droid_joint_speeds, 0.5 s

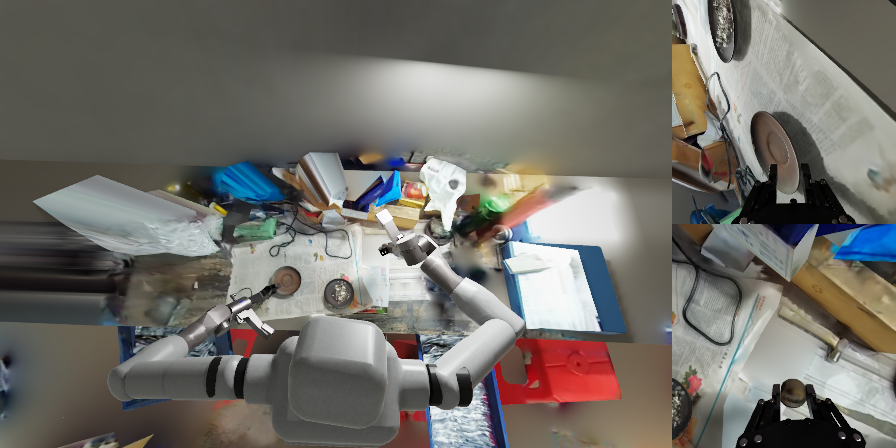R joints 44 49 -65 -99 82 58 -27, 449 -176 119, 32 18 -93, 50 -87 0, 29. L joints 10 67 49 -92 55 -9 15, 296 240 24, 53 -59 -61, -41 46 -79, 27. Camera 36 7 1375, 37 1 -93, 3 -100 1

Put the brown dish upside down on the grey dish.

[0.00, 0.00, 0.00, 0.00, 0.00, 0.00, 0.00, 1.00, -0.01, -0.01, 0.00, 0.00, 0.00, -0.01, -0.01, 1.00]
